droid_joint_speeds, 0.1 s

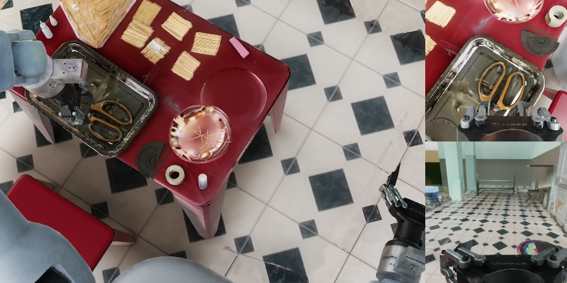R joints -73 82 33 116 6 -25 -6, 547 -221 158, 96 11 -24, 12 -99 2, 103. L joints 89 37 -2 -103 -64 -2 28, 315 467 68, 10 -19 -98, -88 -48 0, 48. Camera 122 26 1210, 23 14 -96, 52 -85 0

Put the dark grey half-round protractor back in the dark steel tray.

[0.00, 0.00, 0.00, 0.00, 0.00, 0.00, 0.00, 0.00, -0.20, -0.01, 0.06, -0.44, -0.58, 0.49, -0.50, 0.48]
